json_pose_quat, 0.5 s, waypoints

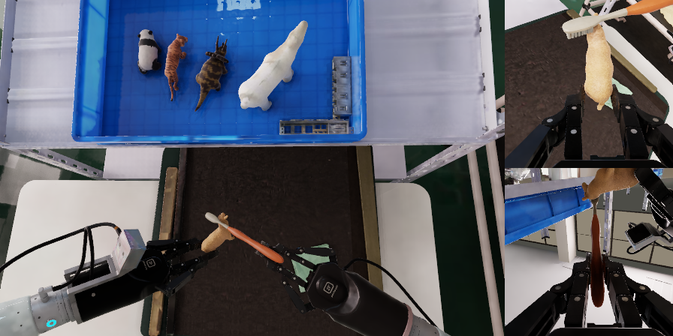R 435 42 346, 44 90 8, -90 44 0, 13. L 430 157 259, 41 -76 -51, -67 -62 40, 28. Camera 446 8 895, 23 11 -97, 7 -99 -10
{"right": {"position": [0.435, 0.042, 0.346], "rotation": [0.623, -0.360, 0.575, 0.389], "gripper": 0.013}, "left": {"position": [0.430, 0.157, 0.259], "rotation": [0.350, 0.830, -0.255, 0.352], "gripper": 0.028}}

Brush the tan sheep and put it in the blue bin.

{"right": {"position": [0.435, 0.029, 0.350], "rotation": [0.623, -0.360, 0.577, 0.387], "gripper": 0.000}, "left": {"rotation": [0.350, 0.830, -0.256, 0.352], "gripper": 0.000}}
